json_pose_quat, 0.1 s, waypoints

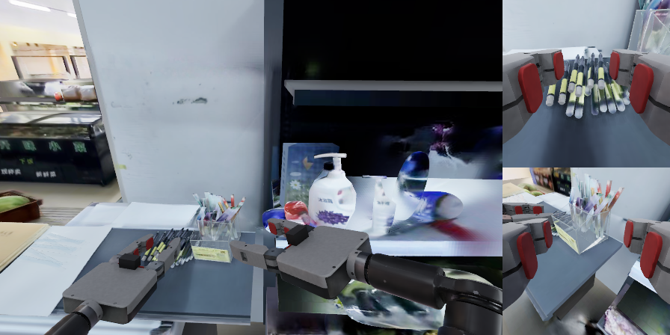R 540 -5 141, 70 61 -38, 66 -75 0, 106. L 618 264 51, 96 -15 -23, -17 -98 -6, 70. Base. Camera 65 1 546, 91 0 -41, 1 -100 0
{"right": {"position": [0.540, -0.005, 0.141], "rotation": [0.197, -0.778, -0.292, -0.521], "gripper": 0.106}, "left": {"position": [0.618, 0.264, 0.051], "rotation": [0.029, 0.779, -0.083, 0.621], "gripper": 0.070}, "base": [0.000, 0.000, 0.000]}

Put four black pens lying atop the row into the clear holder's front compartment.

{"right": {"position": [0.540, -0.006, 0.142], "rotation": [0.197, -0.779, -0.291, -0.519]}, "left": {"position": [0.620, 0.262, 0.045], "rotation": [0.028, 0.778, -0.086, 0.622]}, "base": [-0.001, 0.000, 0.000]}
